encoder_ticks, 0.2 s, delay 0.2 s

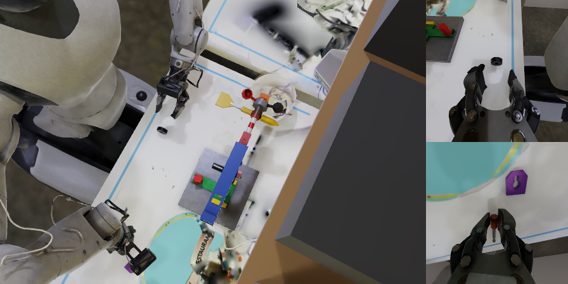R joints 25 -44 -80 -117 74 26 -18, 259 -327 14, 15 -6 -99, -36 -93 0, 15. L joints 73 -30 -21 -107 75 -21 11, 180 80 53, 8 -86 -50, -100 -8 -1, 48. Camera 508 -254 1199, -13 26 -96, 90 44 0
2337,1552,1136,712,2892,2345,1840,15,2875,1710,1812,835,2905,1806,2177,48

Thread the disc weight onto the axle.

2337,1552,1136,712,2892,2345,1840,0,2865,1647,1819,868,2905,1804,2138,49
